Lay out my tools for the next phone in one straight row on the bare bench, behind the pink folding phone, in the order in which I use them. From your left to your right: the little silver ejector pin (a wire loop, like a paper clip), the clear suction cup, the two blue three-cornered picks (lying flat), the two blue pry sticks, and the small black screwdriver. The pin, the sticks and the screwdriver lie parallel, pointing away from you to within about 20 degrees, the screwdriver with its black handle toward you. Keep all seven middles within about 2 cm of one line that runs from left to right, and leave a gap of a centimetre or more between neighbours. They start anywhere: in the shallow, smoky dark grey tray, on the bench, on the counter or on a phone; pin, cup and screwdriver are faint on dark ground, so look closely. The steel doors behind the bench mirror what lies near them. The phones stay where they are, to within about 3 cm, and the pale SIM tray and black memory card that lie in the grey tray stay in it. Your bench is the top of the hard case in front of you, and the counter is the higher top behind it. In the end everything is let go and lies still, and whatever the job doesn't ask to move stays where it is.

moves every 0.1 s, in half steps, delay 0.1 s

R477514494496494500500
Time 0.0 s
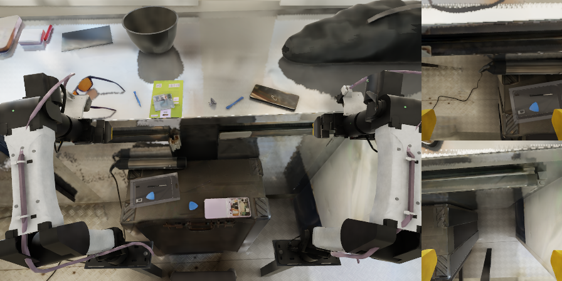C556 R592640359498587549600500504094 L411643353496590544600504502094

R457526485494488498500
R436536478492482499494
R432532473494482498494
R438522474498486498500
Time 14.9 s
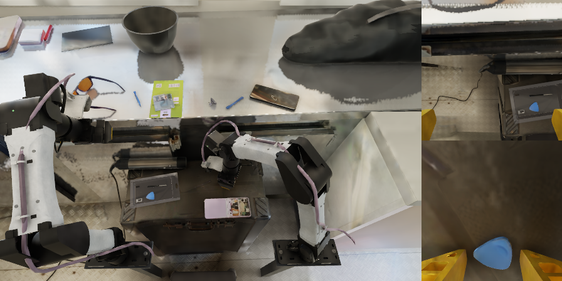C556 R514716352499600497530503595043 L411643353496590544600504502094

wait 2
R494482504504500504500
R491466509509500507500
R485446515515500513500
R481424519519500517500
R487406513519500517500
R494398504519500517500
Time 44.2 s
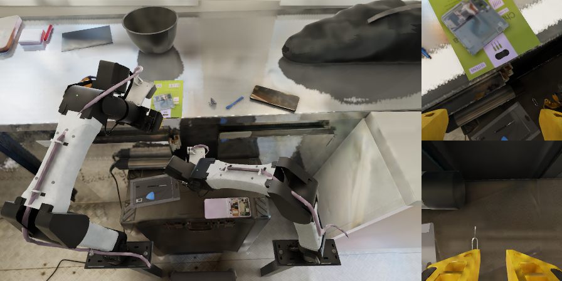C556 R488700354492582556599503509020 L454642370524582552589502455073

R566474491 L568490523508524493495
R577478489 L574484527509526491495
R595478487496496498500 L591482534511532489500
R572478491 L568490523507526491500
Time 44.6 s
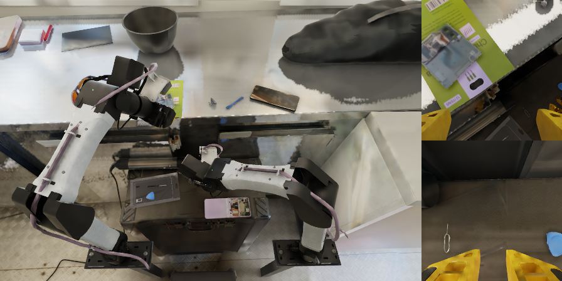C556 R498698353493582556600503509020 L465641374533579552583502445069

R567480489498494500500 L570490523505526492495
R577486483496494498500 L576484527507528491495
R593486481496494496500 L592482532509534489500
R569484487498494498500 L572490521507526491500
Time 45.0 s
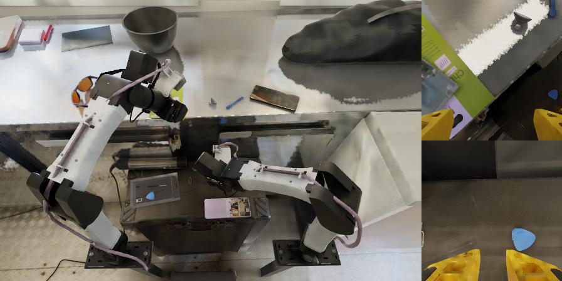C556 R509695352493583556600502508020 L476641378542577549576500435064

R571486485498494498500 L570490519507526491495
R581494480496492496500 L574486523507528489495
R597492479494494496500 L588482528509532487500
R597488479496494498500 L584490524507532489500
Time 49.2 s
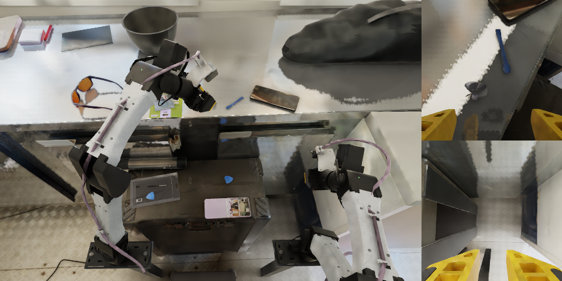C556 R587684343495586551599499511020 L500639386561569539554499416060

L529550546506522496500
L527556540504524498500
L520540533504520498500
L510524523504514498500
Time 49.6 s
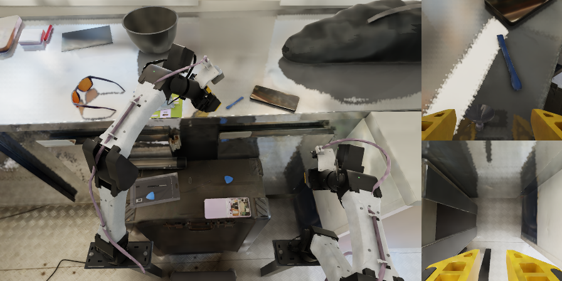C556 R587684343495586551599499511020 L505647393566567534546500411060

L505516514502510498500
L501516508
L499518508498504500500
L496522506
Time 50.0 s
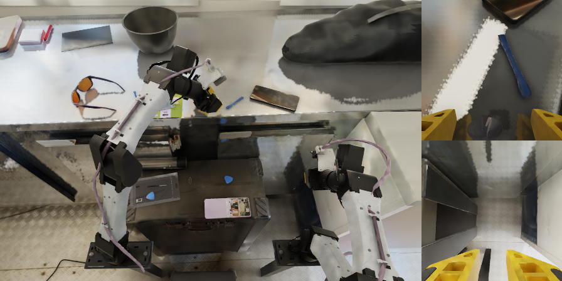C556 R587684343495586551599499511020 L507650395568566532542501409060

L496528506494502502500
L494528504494500502500
L496526504494500502500
L494522502
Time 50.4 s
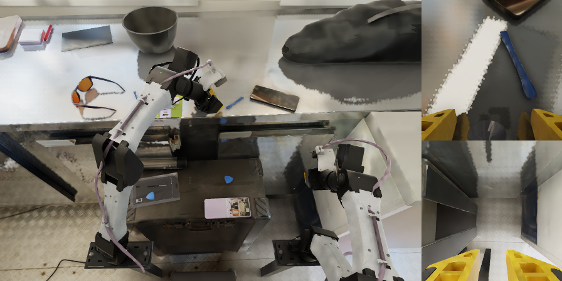C556 R587684343495586551599499511020 L508652396567567531542500409060

L494522502
L494518502
L494518502
L494518502
L494516502
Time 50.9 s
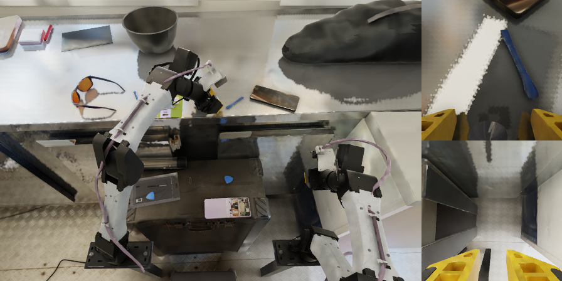C556 R587684343495586551599499511020 L508653396567567531542500409060

L494516500
L494514500
L496512500
L498504500
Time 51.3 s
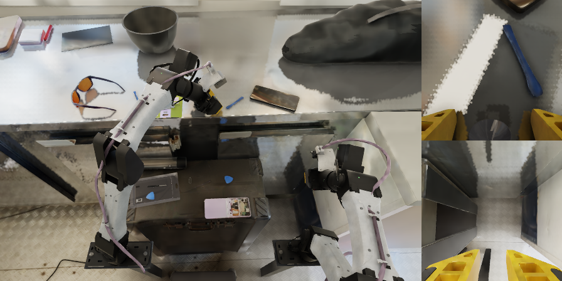C556 R587684343495586551599499511020 L507655396567568530542499409060

hold
hold
L500502498500502500495
L500502498500500500495
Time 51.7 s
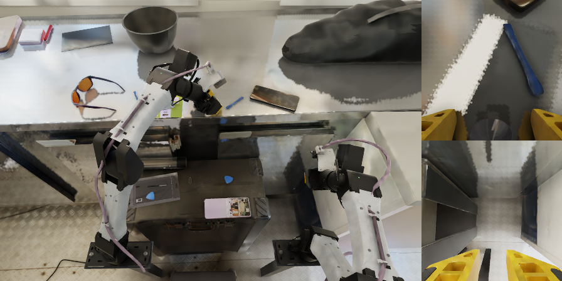C556 R587684343495586551599499511020 L507655396567568530542499409059

L500502500500500500494
L500500500500500500494
L500498498500500500494
L500498498500500500494
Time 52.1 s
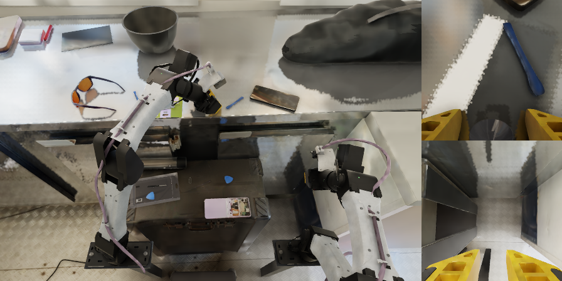C556 R587684343495586551599499511020 L507655396567568530542499409050

L500498498500500500494
L500498498500500500494
L500498498500500500494
L500498498500500500494
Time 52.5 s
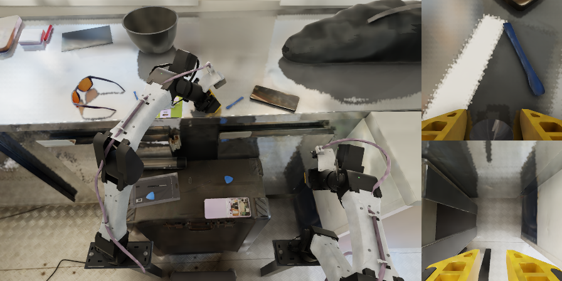C556 R587684343495586551599499511020 L507655396567568530542499409041

L500498498500500500494
L500498498500500500494
L500498498500500500494
L500498498500500500494
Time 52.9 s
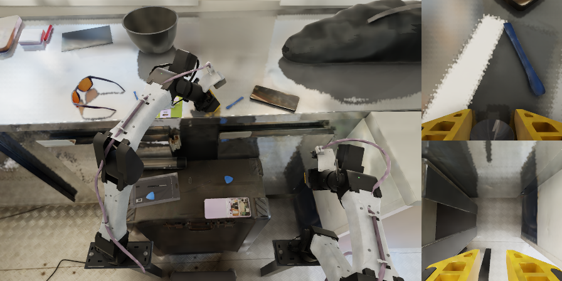C556 R587684342495586551599499511020 L507655396567568530542499409032

L500498498500500500494
L500500498498500500494
L500498498498500500494
L500498498500500500494
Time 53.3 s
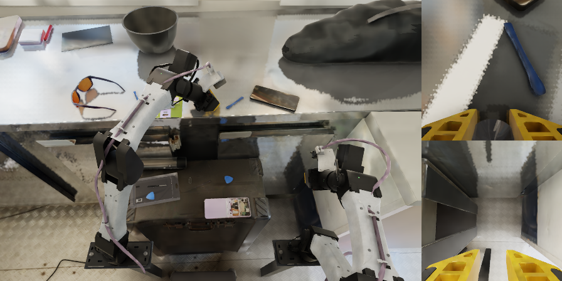C556 R587684342495586551599499511020 L507655396567568530542499409024

L500498498500500500494
L500498498500500500495
L500498500500500500495
L498486496502500500507
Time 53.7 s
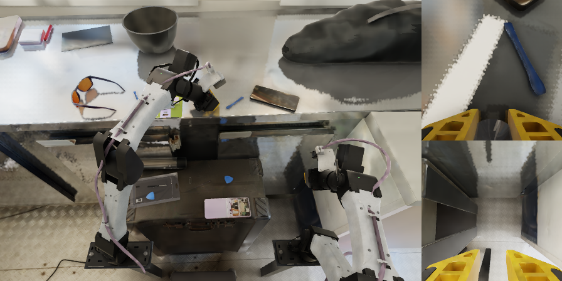C556 R587684342495586551599499511020 L507655396567568530542499409023

L498474494504500498500
L491448483508500495500
L484422471510500495500
L488426475510500493500
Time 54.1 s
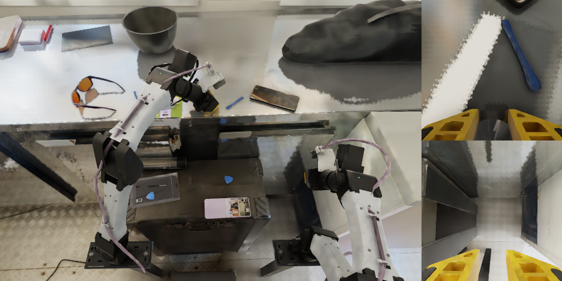C556 R587684342495586551599499511020 L506655394566569528542497409023

L493428490515500491500
L498436498515500491500
L500446500514500493500
L500448502514500493500
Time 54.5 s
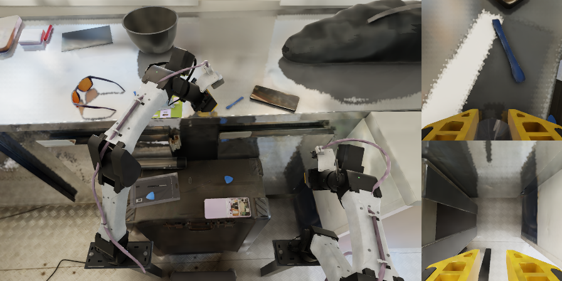C556 R587684342495586551599499511020 L505652392566569528542497409023

L500450502514500493500
L498458502512500493500
L500468500510500495500
L500478502506500498500
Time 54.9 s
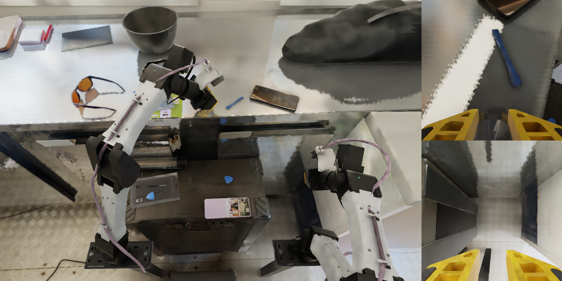C556 R587684342495586551599499511020 L505648392568567530541499409023

L498492502
hold
L498512502
L498512500
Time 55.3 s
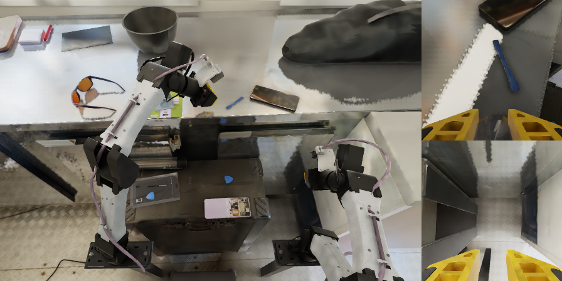C556 R587684342495586551599499511020 L505644392569565532541501409023

L498512500
L500512500
L500510500
L500510500
L500510500
L500510502
L500510502
L494512478496490500500
L491514457496480502500
L485500431496470502500
L486474417502464500500
L489468429504468500500
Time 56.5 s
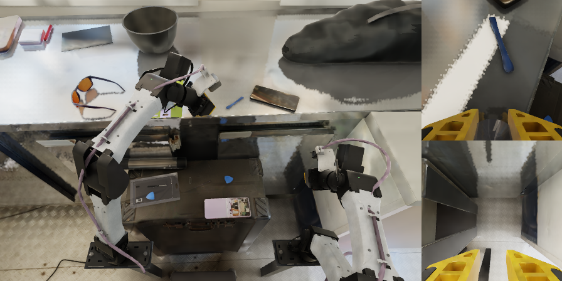C556 R587684342495586551599499511020 L503649385565567536549499413023

L483488435502460500500
L478516441498454502500
L481528453496458504500
L480536465498456502500
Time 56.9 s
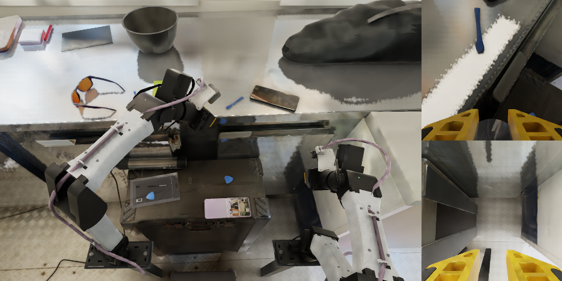C556 R587684342495586551599499511020 L501648372559567545561500421023

L476550474502452502500
L476550478500458504500
L477556484500458504500
L475560490504456502500
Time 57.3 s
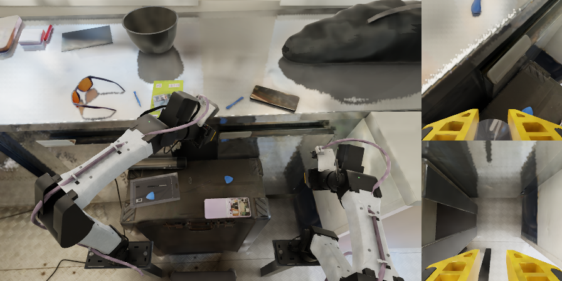C556 R587684342495586551599499511020 L500656366550568553573500432023

L475564486502458502500
L473568484502456502500
L473568486504454500500
L473564486504456502500
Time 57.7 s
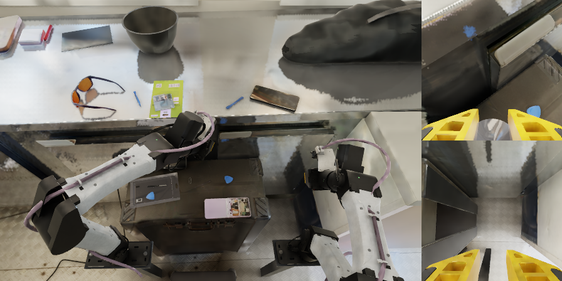C556 R587684342495586551599499511020 L497669363539569561584501445023

L473566486504454502500
L473566488506454500500
L473566488506456502500
L471572488504454502500
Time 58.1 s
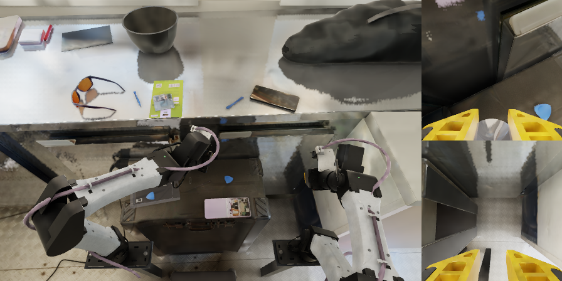C556 R587684342495586551599499511020 L495680360527570566592501461023

L473580488504454504500
L473580486504456504500
L475582490506456504500
L481580493508456501500
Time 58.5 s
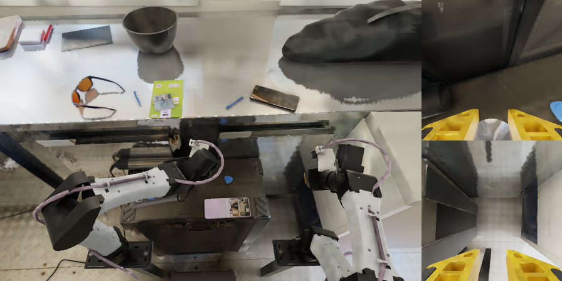C556 R587684342495586551599499511020 L492693357514571569597503477023

L484572495510462501500
L486564499510470501500
L490552503510476501500
L492548503508480501500
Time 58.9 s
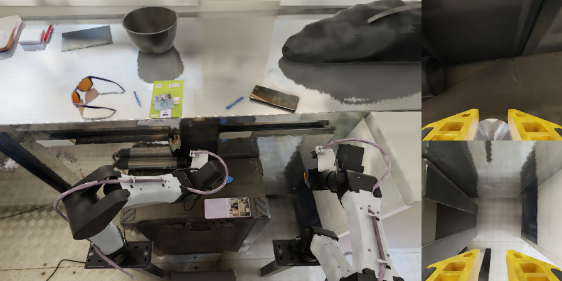C556 R587684342495586551599499511020 L491704356504570571600502492023

L492542501506484504500
L492530501506486504500
L494524500506490506500
L496520502508492505500
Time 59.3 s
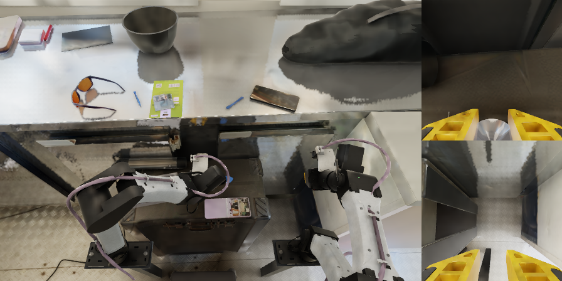C556 R587684342495586551599499511020 L491710356500570571600502498023

L498520504508494505500
L498520502506494506500
L496522502506496506500
L498520502506496506500
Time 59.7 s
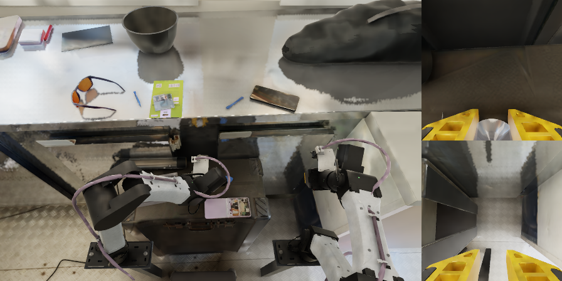C556 R587684342495586551599499511020 L491713356499570571600502499023

L496516500506496506500
L494514500505496508500
L494508500506496506500
L494506500506496506500
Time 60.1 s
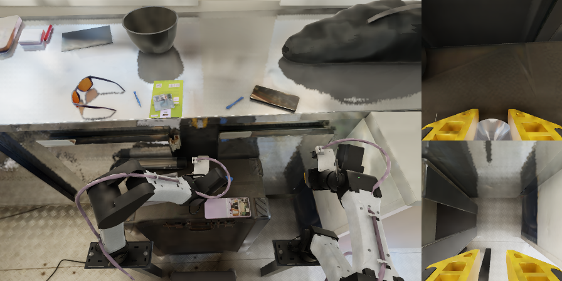C556 R587684342495586551599499511020 L492715357499570571600502499023

L494506500506496506500
L494506500506496506500
L494506500504496504500
L494506500
L496506498
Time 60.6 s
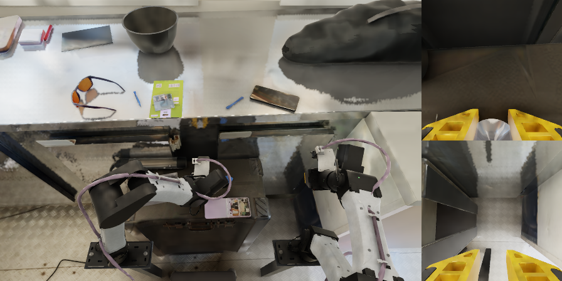C556 R587684342495586551599499511020 L492715357498568573600504500023

L496506498
L498506498
L498506498
L498506498
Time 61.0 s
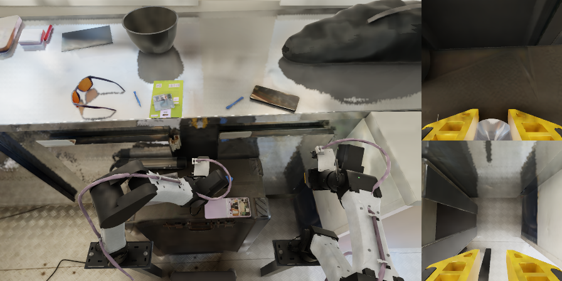C556 R587684342495586551599499511020 L491715357497567574600504501023

L498506498
L498506498
L498506498
L498506498
L498504498
L498504498
L500504496498500502514
L500504496498500502513
L502504498498502500507
L504504498
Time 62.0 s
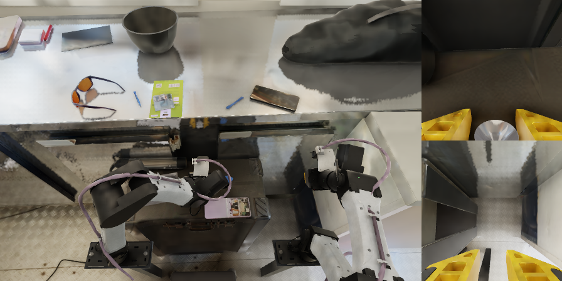C556 R587684342495586551599499511020 L490715357495566575600505502035

L504504496
L504504496
L506488500502502496500
L510472503505502492500
L515450509509502487500
L517428513515502483500
L509398509515502483500
L496370506519500485500
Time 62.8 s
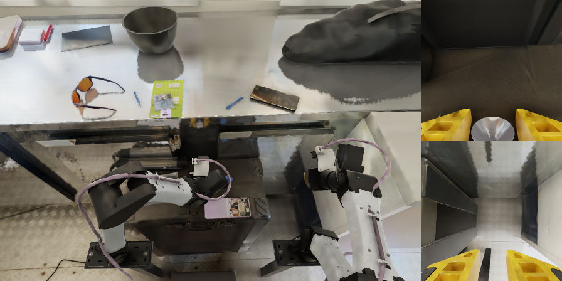C556 R587684342495586551599499511021 L491714357498568574600503500035

L480382495509496485500
L469410484499492488500
L460436469487488489500
L457442461483486485500
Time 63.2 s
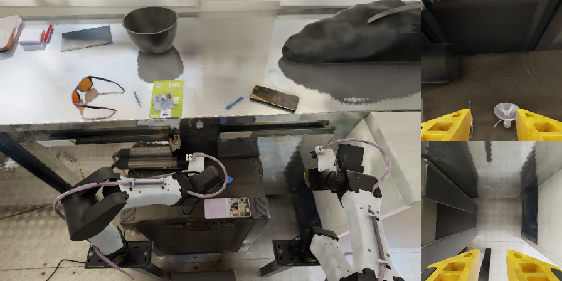C556 R587684342495586551599499511021 L486704352497572570600505499035

L476440478492486478500
L476438478492484476500
L462446469485484481500
L464444474487484481500
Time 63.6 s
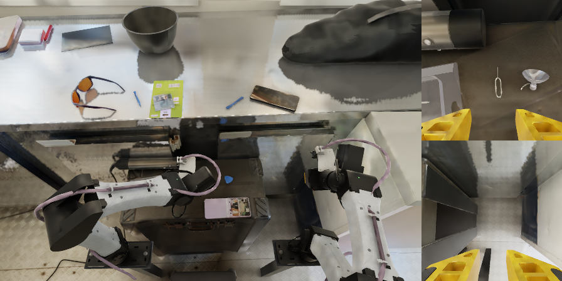C556 R587684342495586551599499511021 L477703343493582557600507502035

L466446474486484477505
L460452469483484481505
L466454474487484481500
L464462478485484481500
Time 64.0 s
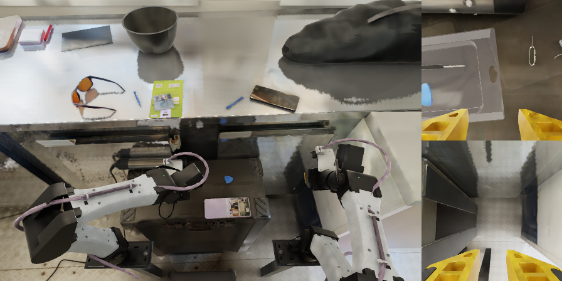C556 R587684342495586551599499511021 L468700334490590541599507507039

L454470477481484483500
L459474481485488485500
L455482483485490485500
L442494480479492487500
